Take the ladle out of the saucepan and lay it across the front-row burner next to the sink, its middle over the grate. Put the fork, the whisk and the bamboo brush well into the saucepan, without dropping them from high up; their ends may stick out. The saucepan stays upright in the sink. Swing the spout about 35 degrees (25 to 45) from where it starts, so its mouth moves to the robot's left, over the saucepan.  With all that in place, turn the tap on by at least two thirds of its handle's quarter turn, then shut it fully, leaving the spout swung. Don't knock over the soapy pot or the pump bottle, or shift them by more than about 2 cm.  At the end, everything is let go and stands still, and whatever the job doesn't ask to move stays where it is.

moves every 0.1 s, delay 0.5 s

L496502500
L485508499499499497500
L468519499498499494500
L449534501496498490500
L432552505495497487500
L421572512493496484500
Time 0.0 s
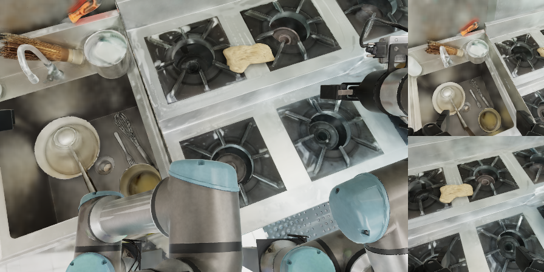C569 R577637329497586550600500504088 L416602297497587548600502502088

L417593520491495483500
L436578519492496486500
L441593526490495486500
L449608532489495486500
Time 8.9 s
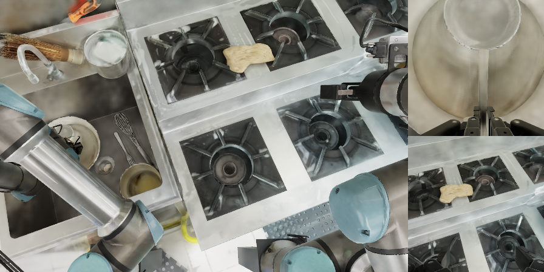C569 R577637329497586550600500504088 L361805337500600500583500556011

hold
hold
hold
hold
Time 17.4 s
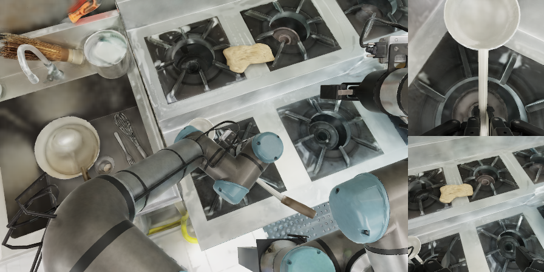C569 R577637329497586550600500504088 L523739319480596517566500575011

L500505500
L500511500
L500516500
L499519499
L499520499
L499517499
L499514499
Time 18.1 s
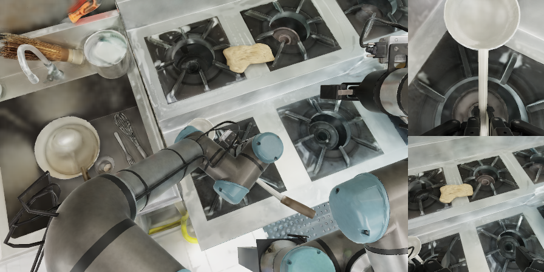C569 R577637329497586550600500504088 L524740319480596518566500575011

L499512499
L499509499500500500534
L499506499500500500534
L499504499500500500534
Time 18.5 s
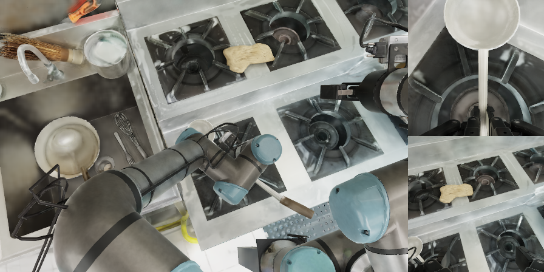C569 R577637329497586550600500504088 L524744319480596518566500575011

L499503499500500500534
L499502499500500500524
L499501499500500500508
hold
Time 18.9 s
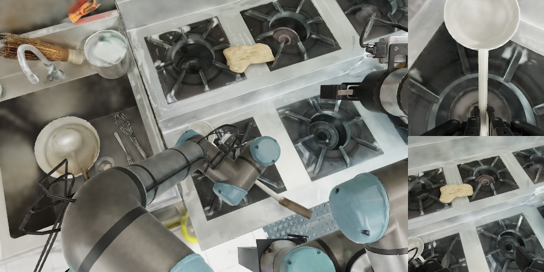C569 R577637329497586550600500504088 L523747319480596518566500575011

hold
hold
hold
hold
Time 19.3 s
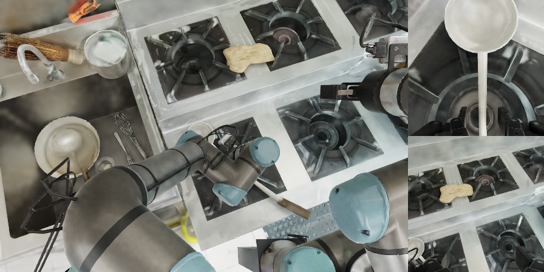C569 R577637329497586550600500504088 L523747319480596518566500575045

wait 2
L501494500
L501488500
L501482500
L501478500
L501476500
L501479500
L501485500
L501490500
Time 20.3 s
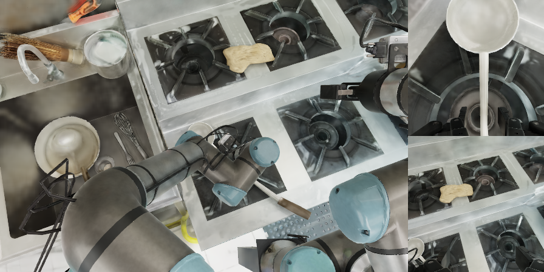C569 R577637329497586550600500504088 L523746318480596518566500575045

L500495500
L500497500
hold
hold
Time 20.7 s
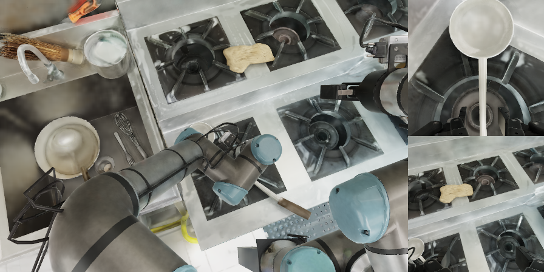C569 R577637329497586550600500504088 L523741318480596518566500575045

hold
hold
hold
L497495503499501500500
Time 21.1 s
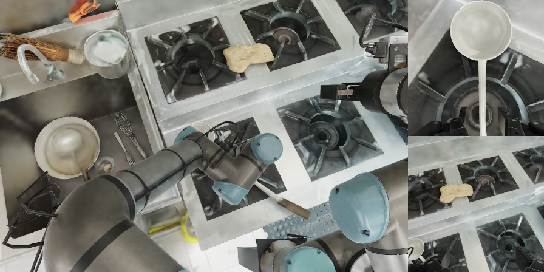C569 R577637329497586550600500504088 L523740318480596518566500575045

L487482511498503499500
L472464521497506498500
L455443529496509496500
L438426534496511494500
L425415532496514494500
L418412527497515493500
L419416519499515494500
L427427511500513495500
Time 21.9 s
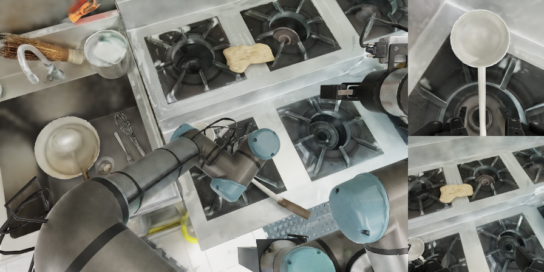C569 R577637329497586550600500504088 L519734322481597517568501573045

L443445505501510496500
L462464501500507497500
L478480500500504498500
L489490499
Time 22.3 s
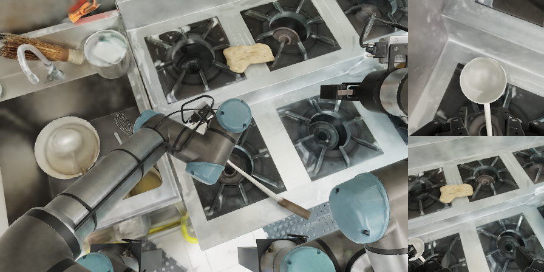C569 R577637329497586550600500504088 L501713330488598516576499565045

L495496499
L498499499
hold
hold
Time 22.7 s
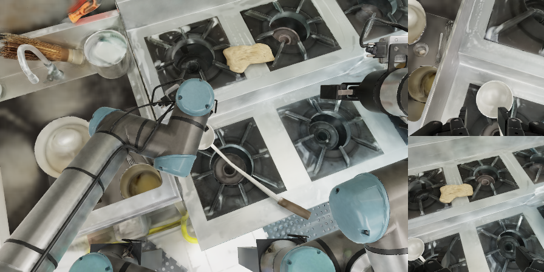C569 R577637329497586550600500504088 L489700331493598517581496558045

hold
L494500502
L476496506498501502500
L451491511495502502500
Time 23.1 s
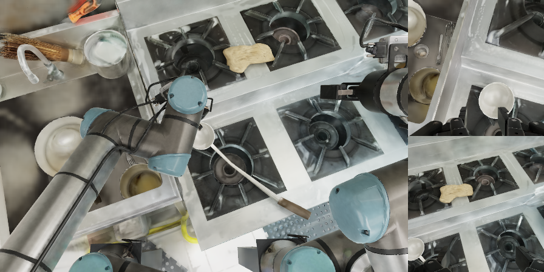C569 R577637329497586550600500504088 L487699331493598517581495558045

L424486514492503503500
L402480514490504502500
L389477508488504502500
L388476501488504500500
L399478495489504499500
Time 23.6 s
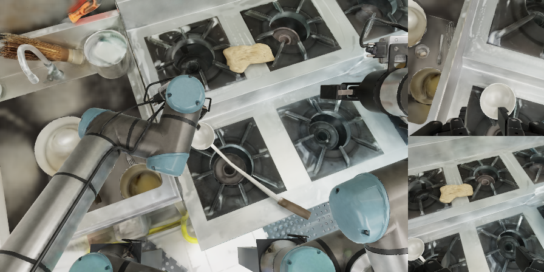C569 R577637329497586550600500504088 L484699331493599516582497557045

L421482493492503499500
L448487494495502499500
L470492496497501499500
L484495498
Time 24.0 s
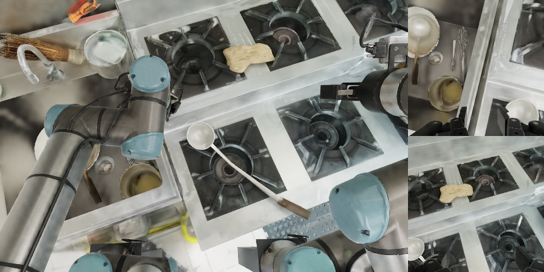C569 R577637329497586550600500504088 L460695334491599507584503555045

L493497500
L496498500
L498499501
hold
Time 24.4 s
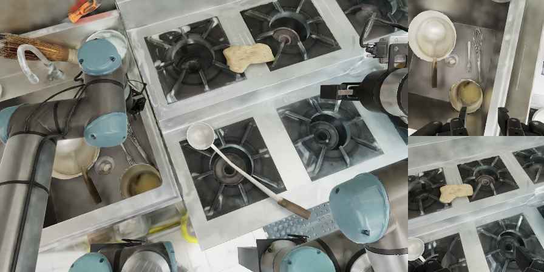C569 R577637329497586550600500504088 L443691333493600501585506552045

hold
hold
hold
hold
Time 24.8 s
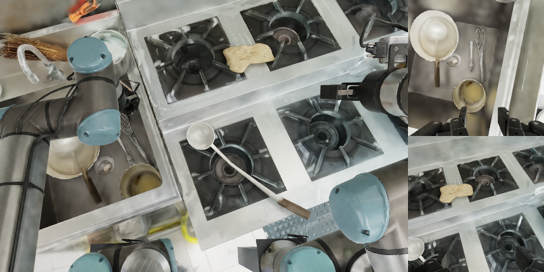C569 R577637329497586550600500504088 L441690332493600500585506552045

L499503503
L495512513
L489526526
L481544542
L472564555500500499500
L464586566
L456607570499500498500
L465589554
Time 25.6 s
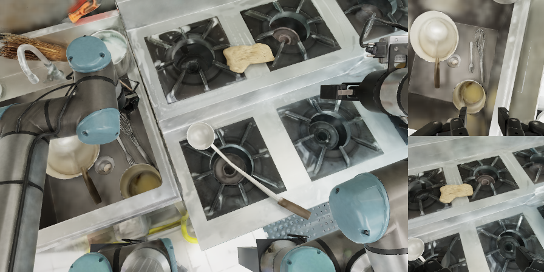C569 R577637329497586550600500504088 L440692334493600500585506552045

L461604552499500498500
L458619546500500497500
L466597535
L462615530
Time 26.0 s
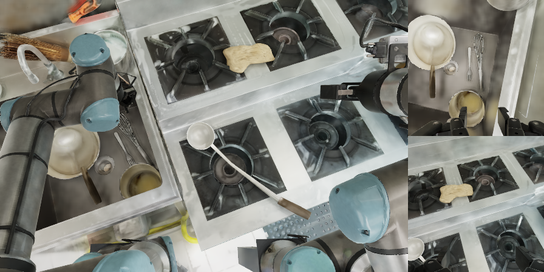C569 R577637329497586550600500504088 L433708348493600500585505552045

L461629522
L469606514
L468620506499500498500
L470628497
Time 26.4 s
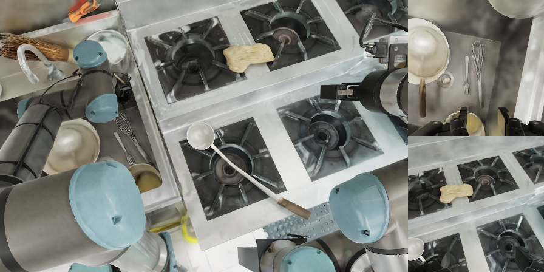C569 R577637329497586550600500504088 L423733361495600500585504552045

L477602495
L478610487500500498500
L482610480
L484611473500500498500
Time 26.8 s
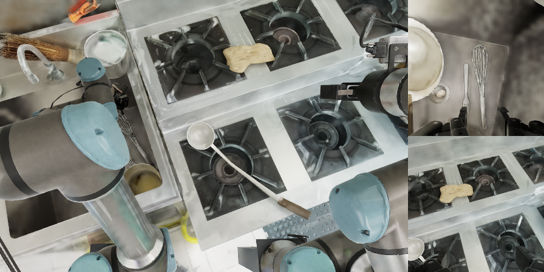C569 R577637329497586550600500504088 L415760367496600500585503552045

L488605469
L492589469
L495567475
L498543482
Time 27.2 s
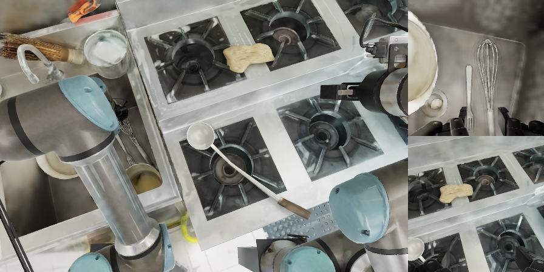C569 R577637329497586550600500504088 L409787365498600500585502552045

L499525489
L500513494
L500507497
L500503498
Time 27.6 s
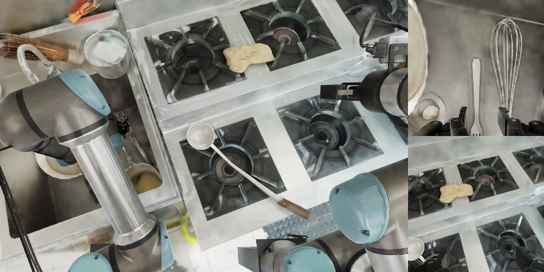C569 R577637329497586550600500504088 L406811358499600500585501552045

L500502499
hold
hold
hold
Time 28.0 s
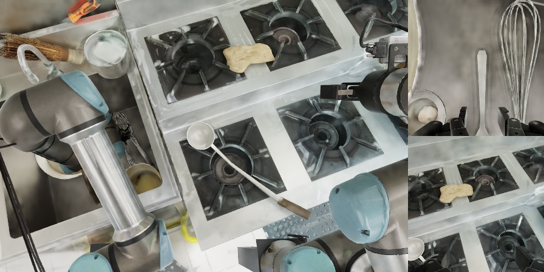C569 R577637329497586550600500504088 L406817356499600500585501552045

hold
L500505501500500499493
L500511501500499499493
L501517501500499499493
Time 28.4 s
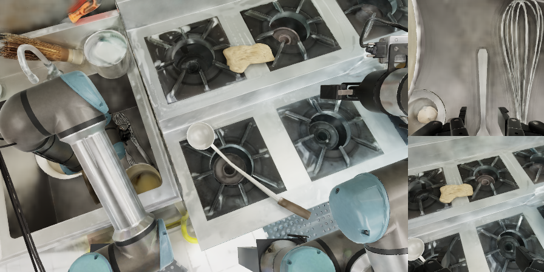C569 R577637329497586550600500504088 L406818356499600499585501552045

L501521501
L501522502
L501520502501499500500
L501517502
L501515502
L500511501
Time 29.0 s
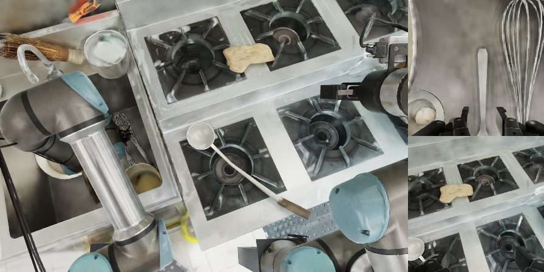C569 R577637329497586550600500504088 L406820356500600499585500553038

L500509501
L500507501
L500505500
L501504500
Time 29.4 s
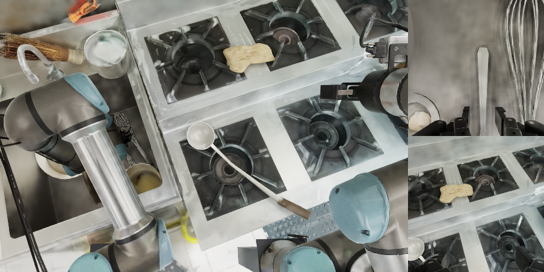C569 R577637329497586550600500504088 L406825356500600500585500553038

L501502500
L501502500500499500463
L500501500500499500463
L500501500500500500463
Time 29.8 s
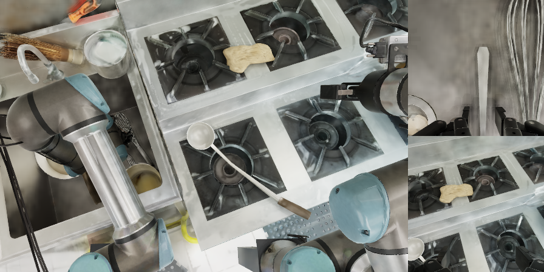C569 R577637329497586550600500504088 L406827357500600500585500553038

hold
L500500500500500500476
L500500500500500500491
L500500500500500500492
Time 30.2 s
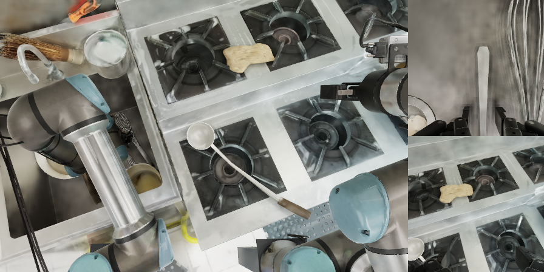C569 R577637329497586550600500504088 L406828357500600500584500554038

L500500500500500500492
hold
hold
hold
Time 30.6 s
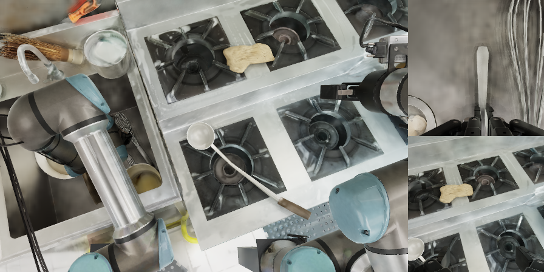C569 R577637329497586550600500504088 L406827356500600500584500554009

hold
L500494500
L500488500
L500482500
L500477501
L500475501
L500474501
L500479500
L500485500
L500491500
L500495500
L500497500
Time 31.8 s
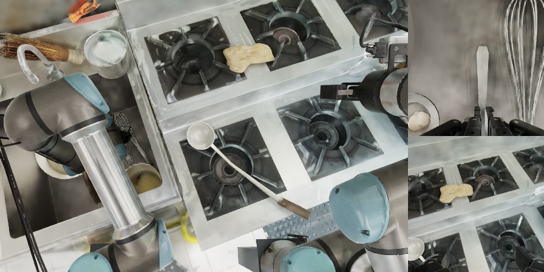C569 R577637329497586550600500504088 L406822357500600500584500554009

L500498500
hold
hold
hold
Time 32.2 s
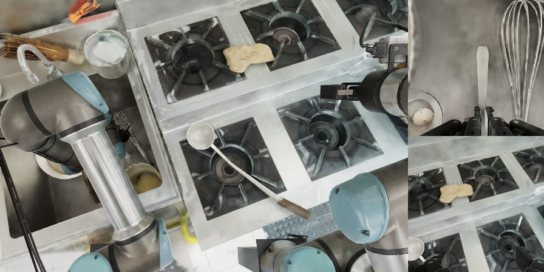C569 R577637329497586550600500504088 L406819356500600500584500554009

hold
hold
L485486507502501500492
L451452519507503500492
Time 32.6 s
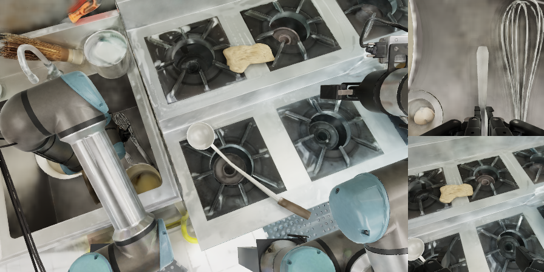C569 R577637329497586550600500504088 L406818357500600500584500554009

L418419526512505500492
L424425522511504500492
L426426517511504501492
L449449510508503501492
L467467505505502501492
L482482502503501500492
L491491501
L496496500
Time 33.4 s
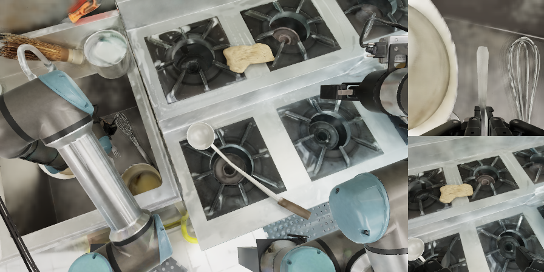C569 R577637329497586550600500504088 L390802362500600509586495551009

L498498500
hold
hold
hold
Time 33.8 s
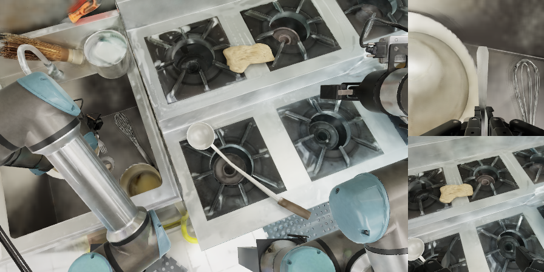C569 R577637329497586550600500504088 L382795364500599513587494549009

hold
L479512496500501502492
L433539484499504504492
L390566467499507507492
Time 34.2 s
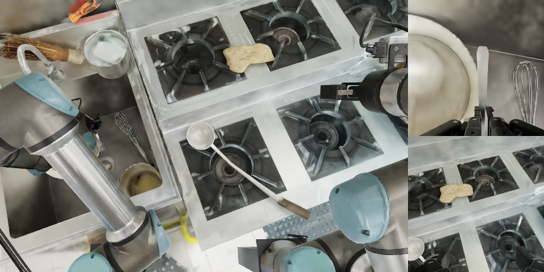C569 R577637329497586550600500504088 L381794363500599513587493549009

L400561469498506506492
L405560464498506506492
L436542473499504504492
L460528481499503503492
L478516489
L489509494
L495505497
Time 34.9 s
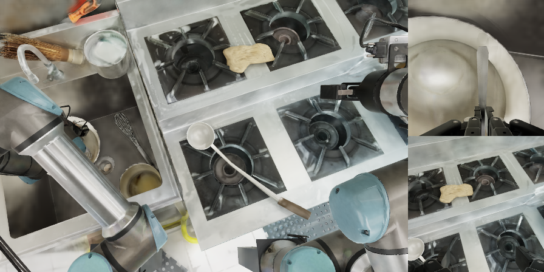C569 R577637329497586550600500504088 L359807357496599513589498545009

L497503499
L499502500
hold
hold
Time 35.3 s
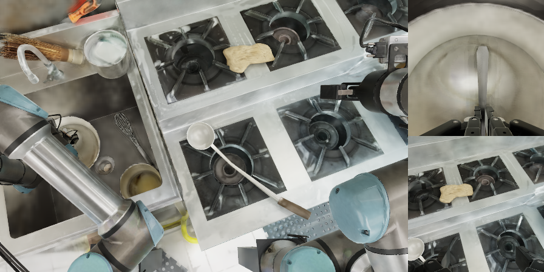C569 R577637329497586550600500504088 L350813353494599512590500543009

hold
hold
hold
hold
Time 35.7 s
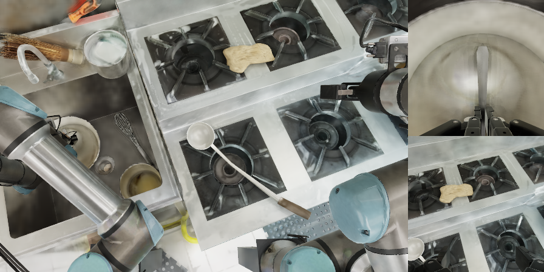C569 R577637329497586550600500504088 L349814353494599512590500543009

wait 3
L500505499
L500510499
L500515499
L499518500
L499518500
L499516500
L499515500
L499511500500500500531
L499508500500500500531
L499505500500500500531
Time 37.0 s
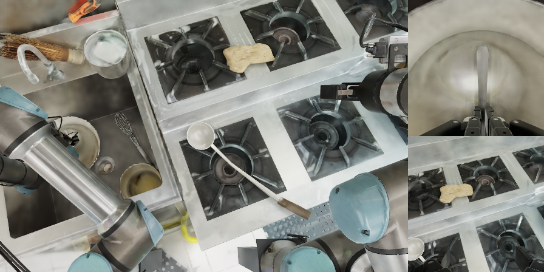C569 R577637329497586550600500504088 L349817353494599512590500543009

L499503500500500500531
L500502500500500500521
L500501500500500500505
hold
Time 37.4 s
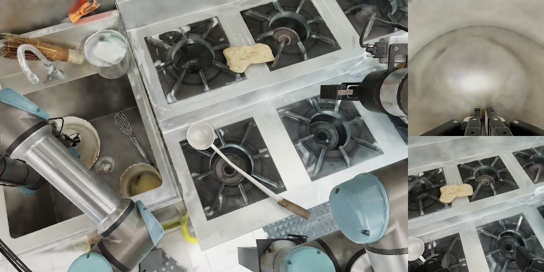C569 R577637329497586550600500504088 L349820353494599512590500543009

hold
hold
hold
hold
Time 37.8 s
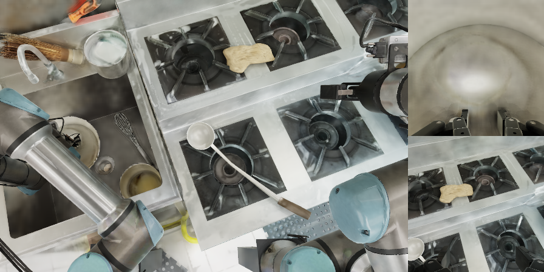C569 R577637329497586550600500504088 L349821353494599512590500543040

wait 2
L500494500
L500488500
L500482500
L499477500
L499475500
L500480500
L500486500
L500492500
L500496500
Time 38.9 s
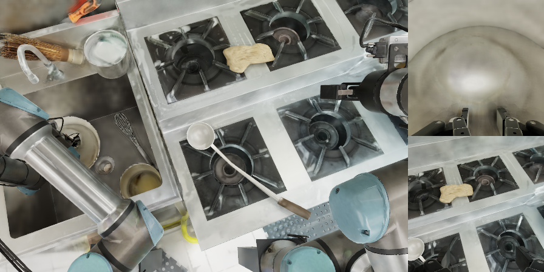C569 R577637329497586550600500504088 L349818353494599512590500543040

L500497500
hold
hold
hold
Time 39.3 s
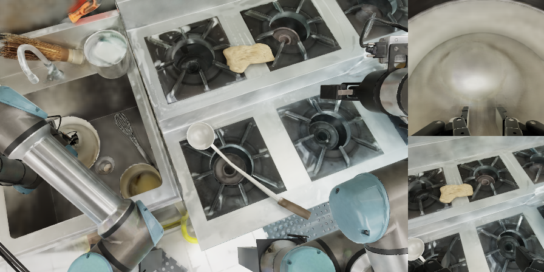C569 R577637329497586550600500504088 L349814353494599512590500543040

hold
hold
hold
L523491503500499498500
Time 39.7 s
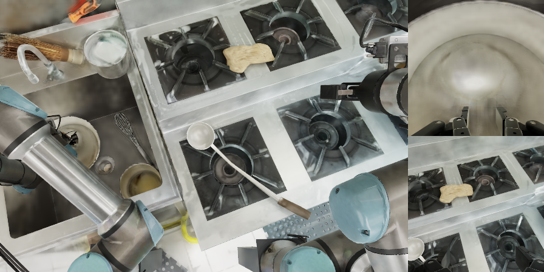C569 R577637329497586550600500504088 L349813353494599512590500543040

L575470505501498495500
L627451501500497492500
L616455500500497492500
L612456495500497493500
L576470494500498495500
L549481495500499497500
L527489497
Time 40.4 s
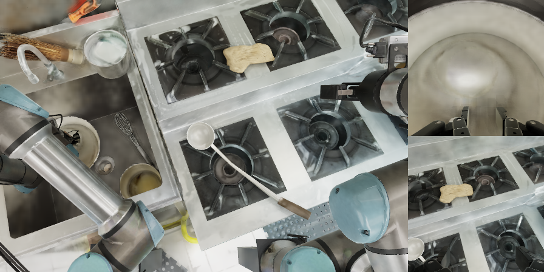C569 R577637329497586550600500504088 L359809354496599512590498544040

L514495498
L506498499
L503499500
hold
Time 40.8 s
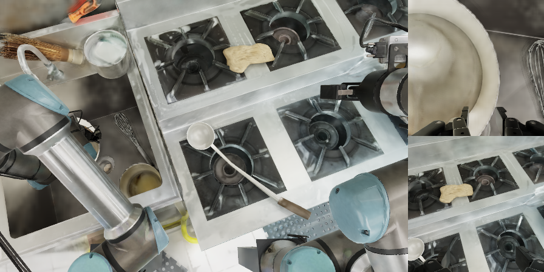C569 R577637329497586550600500504088 L383800353502599512589493546040

hold
hold
hold
hold
